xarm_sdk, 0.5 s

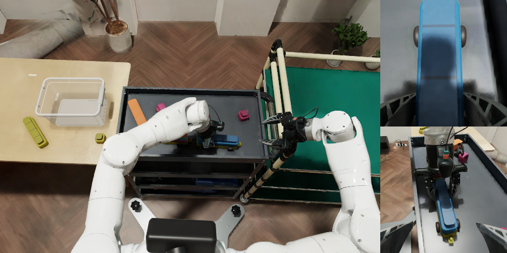R 459 -285 296, 19 77 -61, 98 -21 4, 66. L 500 -108 121, -1 -37 -93, -100 2 0, 42. Camera 8 -3 1199, 45 0 -89, 4 -100 3
right.set_servo_cartesian([458.6, -284.5, 295.8, 176.1, -52.1, 80.9])
right.set_gripper_position(755)
left.set_servo_cartesian([500.0, -108.3, 121.4, -179.9, -21.7, -91.1])
left.set_gripper_position(475)

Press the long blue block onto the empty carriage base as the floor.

right.set_servo_cartesian([458.6, -284.6, 295.7, 176.0, -52.1, 81.0])
right.set_gripper_position(763)
left.set_servo_cartesian([498.8, -107.1, 118.0, -179.8, -21.8, -91.2])
left.set_gripper_position(650)
